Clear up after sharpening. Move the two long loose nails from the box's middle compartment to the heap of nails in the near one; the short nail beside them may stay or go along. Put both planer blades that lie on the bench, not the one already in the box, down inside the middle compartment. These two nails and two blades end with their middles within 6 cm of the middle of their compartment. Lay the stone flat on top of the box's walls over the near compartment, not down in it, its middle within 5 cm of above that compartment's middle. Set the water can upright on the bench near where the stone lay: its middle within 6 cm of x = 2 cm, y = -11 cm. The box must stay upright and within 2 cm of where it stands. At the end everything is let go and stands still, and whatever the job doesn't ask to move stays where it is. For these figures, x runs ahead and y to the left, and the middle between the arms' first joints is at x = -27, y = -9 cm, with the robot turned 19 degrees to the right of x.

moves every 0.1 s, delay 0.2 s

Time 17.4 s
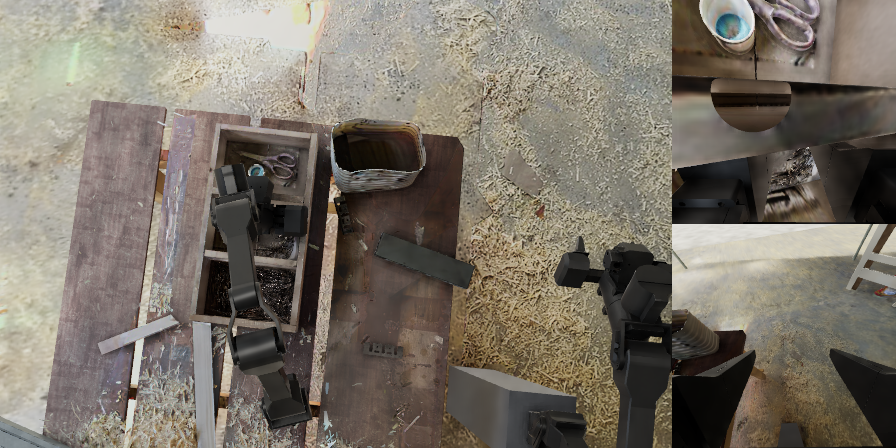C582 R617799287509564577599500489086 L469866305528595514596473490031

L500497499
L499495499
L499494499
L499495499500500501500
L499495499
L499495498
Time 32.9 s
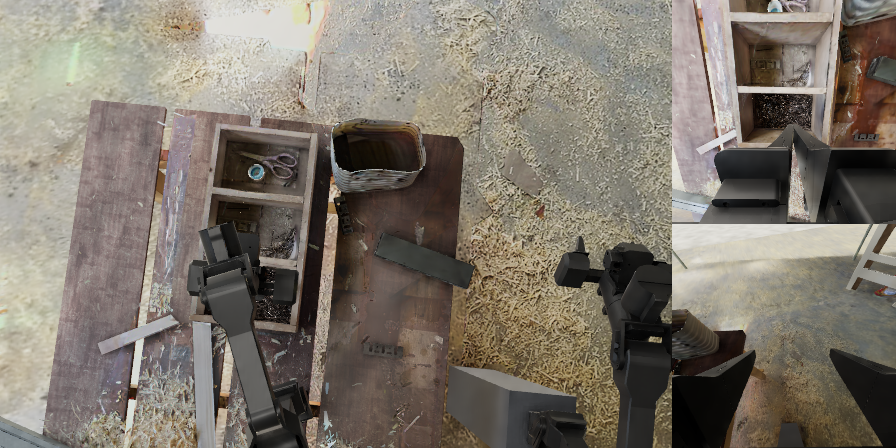C582 R617799287509564577599500489086 L460820270498599513599503490000

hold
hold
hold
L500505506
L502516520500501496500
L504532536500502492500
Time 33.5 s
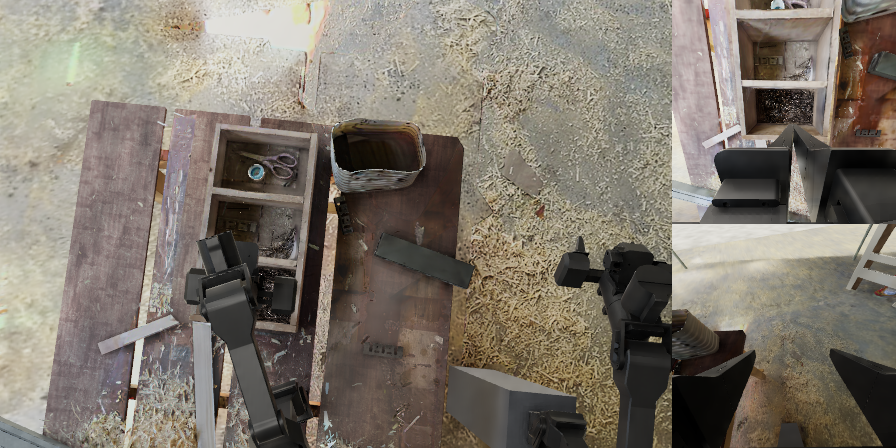C582 R617799287509564577599500489086 L460819268497599513599504490000

L507547546500502489500
L511557549500502488500
L514561544500503488500
L515559536500503489500
L513549525500502491500
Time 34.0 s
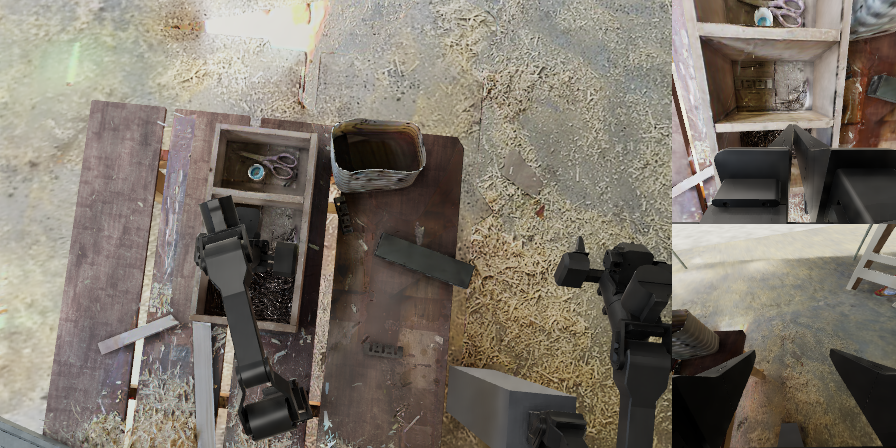C582 R617799287509564577599500489086 L463839286512598513599489487000

L508531514500501494500
L504513506
L501503502
hold
hold
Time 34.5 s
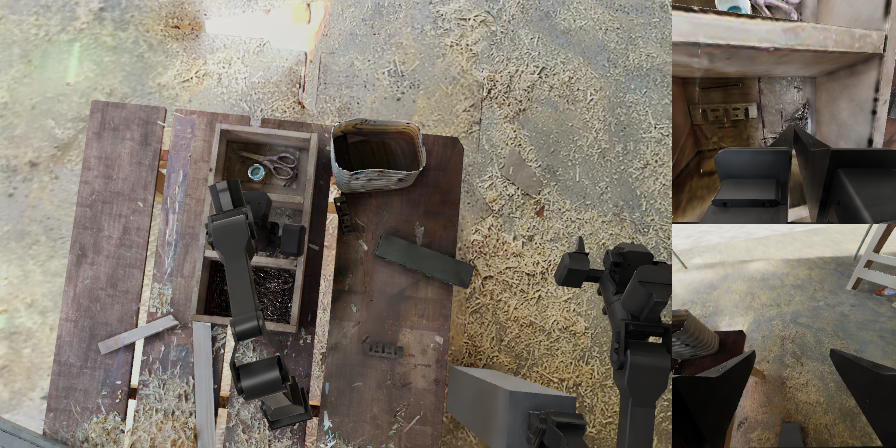C582 R617799287509564577599500489086 L467856295524596513596478485000

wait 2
L500502501500500500514
L499503500500500500505
L500505499
L500505500
L500504500499500500505
L500504499499500500506
